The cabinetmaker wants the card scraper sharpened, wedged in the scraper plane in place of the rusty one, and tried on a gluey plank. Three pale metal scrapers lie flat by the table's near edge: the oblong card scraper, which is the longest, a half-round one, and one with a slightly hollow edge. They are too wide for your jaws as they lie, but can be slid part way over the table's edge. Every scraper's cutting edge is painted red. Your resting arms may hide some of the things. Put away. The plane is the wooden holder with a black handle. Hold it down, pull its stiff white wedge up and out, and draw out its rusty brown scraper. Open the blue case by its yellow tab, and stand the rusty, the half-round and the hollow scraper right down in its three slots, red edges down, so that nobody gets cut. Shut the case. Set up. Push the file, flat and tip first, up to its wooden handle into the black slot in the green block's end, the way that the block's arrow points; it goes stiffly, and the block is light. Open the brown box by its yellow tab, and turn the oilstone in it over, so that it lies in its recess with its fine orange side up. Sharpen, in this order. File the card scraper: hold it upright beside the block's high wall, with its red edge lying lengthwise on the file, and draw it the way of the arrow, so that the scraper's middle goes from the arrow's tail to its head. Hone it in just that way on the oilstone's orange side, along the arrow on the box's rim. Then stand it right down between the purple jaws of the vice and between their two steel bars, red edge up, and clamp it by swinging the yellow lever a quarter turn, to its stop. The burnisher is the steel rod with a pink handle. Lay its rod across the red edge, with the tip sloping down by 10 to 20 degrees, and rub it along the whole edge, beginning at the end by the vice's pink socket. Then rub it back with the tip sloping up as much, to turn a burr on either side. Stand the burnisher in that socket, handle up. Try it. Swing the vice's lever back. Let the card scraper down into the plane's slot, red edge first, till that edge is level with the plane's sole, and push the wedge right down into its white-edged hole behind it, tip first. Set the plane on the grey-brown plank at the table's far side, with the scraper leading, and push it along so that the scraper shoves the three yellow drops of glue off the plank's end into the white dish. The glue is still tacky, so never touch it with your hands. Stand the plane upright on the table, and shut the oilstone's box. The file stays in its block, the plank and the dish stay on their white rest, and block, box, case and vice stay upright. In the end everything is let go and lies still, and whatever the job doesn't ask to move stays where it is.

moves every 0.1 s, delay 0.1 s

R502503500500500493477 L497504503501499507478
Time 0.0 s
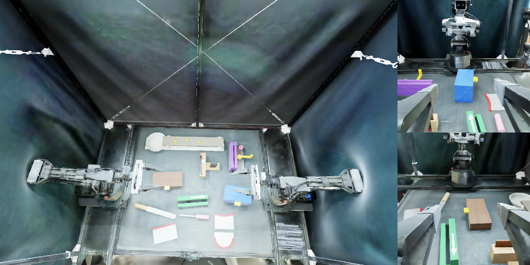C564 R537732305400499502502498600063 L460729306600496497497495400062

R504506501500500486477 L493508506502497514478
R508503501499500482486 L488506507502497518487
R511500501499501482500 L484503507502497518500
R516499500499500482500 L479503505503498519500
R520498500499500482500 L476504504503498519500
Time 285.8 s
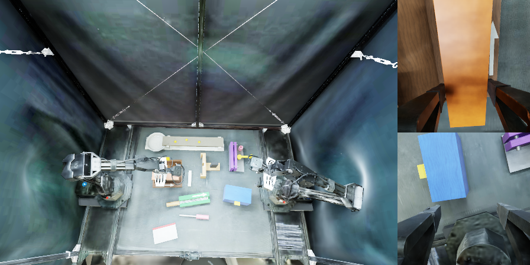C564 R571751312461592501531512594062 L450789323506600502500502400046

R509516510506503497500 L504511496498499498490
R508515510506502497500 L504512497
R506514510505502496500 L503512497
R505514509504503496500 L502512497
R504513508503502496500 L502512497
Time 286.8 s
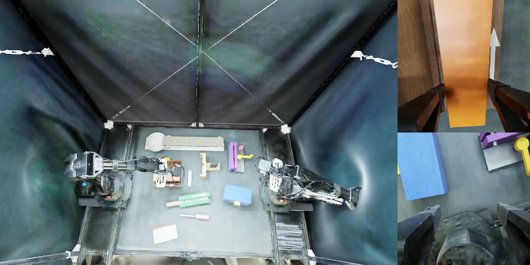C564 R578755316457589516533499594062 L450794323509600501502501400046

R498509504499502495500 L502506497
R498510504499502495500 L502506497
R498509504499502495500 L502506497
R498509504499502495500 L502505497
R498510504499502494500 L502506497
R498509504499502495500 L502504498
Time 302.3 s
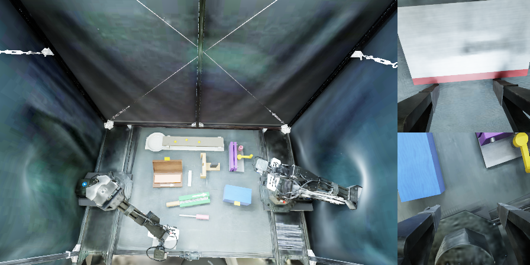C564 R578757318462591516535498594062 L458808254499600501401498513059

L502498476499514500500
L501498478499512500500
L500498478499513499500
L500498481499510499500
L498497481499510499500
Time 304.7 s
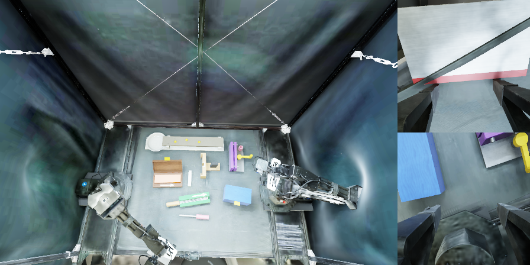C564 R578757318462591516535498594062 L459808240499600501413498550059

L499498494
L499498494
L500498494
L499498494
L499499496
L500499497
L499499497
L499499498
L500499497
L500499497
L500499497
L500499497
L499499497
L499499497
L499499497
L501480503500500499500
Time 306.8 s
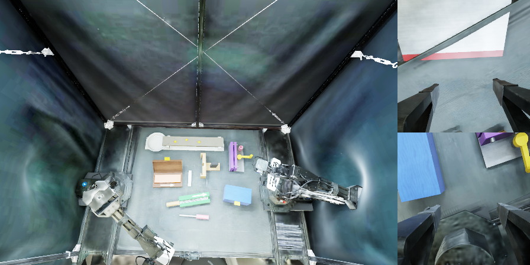C564 R578757318462591516535498594062 L455799244499599513410494543059

L480491520519490490500
L483490521518490489500
L489487518515492485500
L493485515513493482500
L497484510511493479500
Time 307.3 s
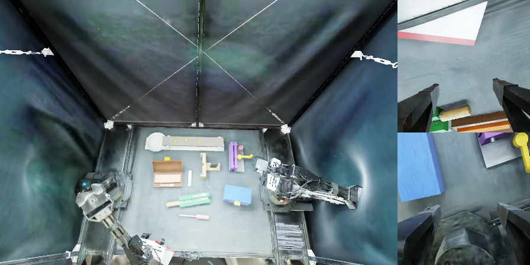C564 R578757318462591516535498594062 L447796250510592538404500526059

L499484507510494478500
L501485504509494478500
L503487502509495478500
L505489499508495477500
L507492495508495477500
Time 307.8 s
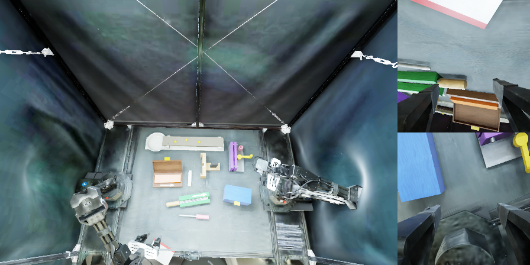C564 R578757318462591516535498594062 L446790251533579551406528518059

L509493490507495477500
L511494488506495476500
L514494485505496476500
L515495482505497476500
L517495478504497475500
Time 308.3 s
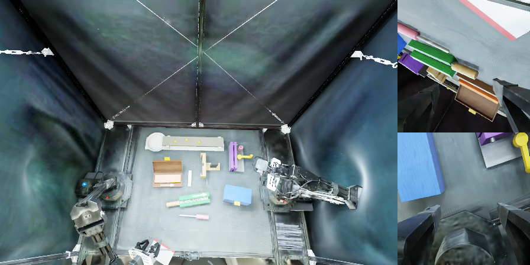C564 R578757318462591516535498594062 L449789246552560561419557514059

L518496476503498475500
L516497474501499474500
L514499473499500474500
L511500472498502474500
L509500470497503475500
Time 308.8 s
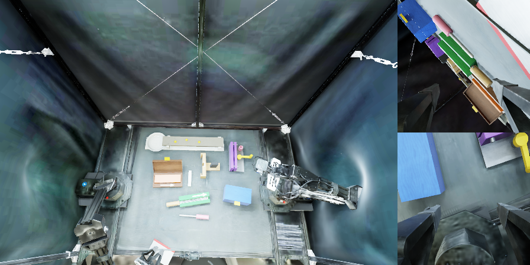C564 R578757318462591516535498594062 L455789235568537564443581513060

L506500471495504475500
L505500472494504475500
L504498482496503483500
L502498484496503485500
L502498485495503484500
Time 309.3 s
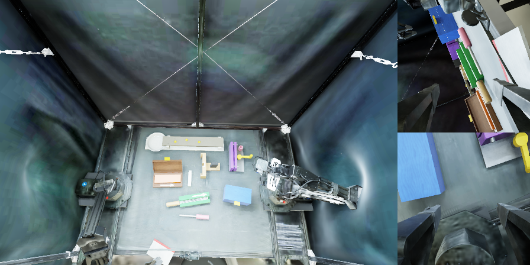C564 R578757318462591516535498594062 L456792224579519559470595509060

L501498484495504484500
L501497489497503489500
L501496491497502490500
L501496492496502490500
L500496491496503490500
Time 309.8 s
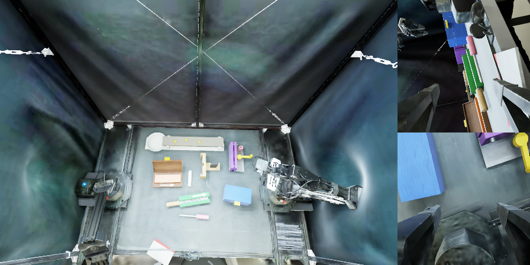C564 R578757318462591516535498594062 L456793219583509555485599505060

L500497490496503491500
L500497491496503491500
L500497491496502490500
L501495494497501492500
L501495497498501495500
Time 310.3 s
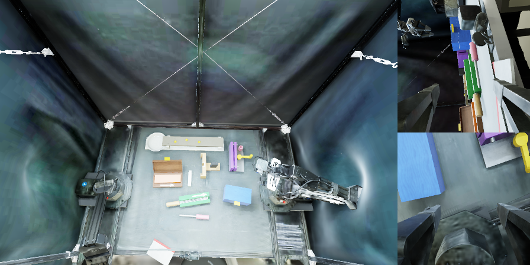C564 R578757318462591516535498594062 L455794215585503552495600501060

L502494499499501497500
L502494500
L502494500
L502494499499501497500
L502494499499501497500
L502494500
L502494500
L502494500
L502495500
L502495500
L501496501
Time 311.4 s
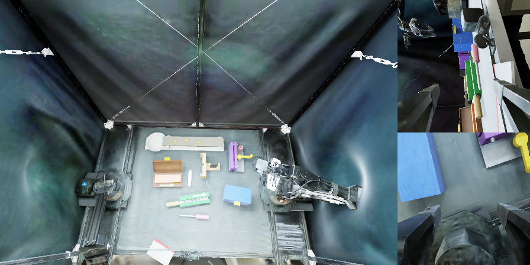C564 R578757318462591516535498594062 L455794215586502551498600501060

L501495501
L501496501
L501496501
L501496501
L501495500
L501509500499500499490
L500523501499499499490
L500532500499499499494
L500530500
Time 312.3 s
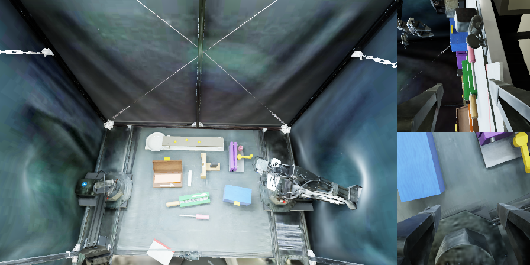C564 R578757318462591516535498594062 L455799215586502552498600501051

L501524500
L501514505
L501507510
L501502512
L502499509
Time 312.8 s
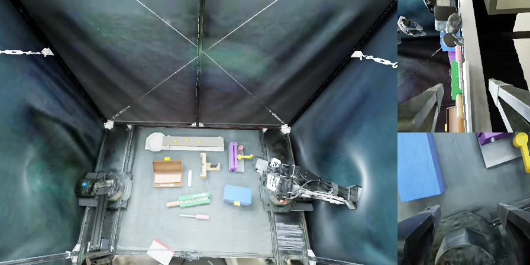C564 R578757318462591516535498594062 L455809217585502552498600500050

L502495507
L503492508
L503491509
L504489508
L504490508
